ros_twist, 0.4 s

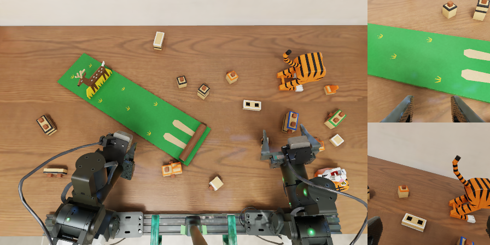R 240 -239 193, 99 6 -10, 8 -96 26, 92. L 221 187 144, 79 -26 -55, -34 -94 -3, 34. Camera 65 33 784, 33 -1 -95, -1 -100 0

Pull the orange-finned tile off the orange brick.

right_twist: {linear: {x: 0.000, y: 0.000, z: 0.000}, angular: {x: 0.00, y: 0.00, z: 0.00}}
right_gripper: {position: 0.092}
left_twist: {linear: {x: -0.082, y: -0.123, z: -0.031}, angular: {x: 0.54, y: 0.56, z: -1.16}}
left_gripper: {position: 0.034}
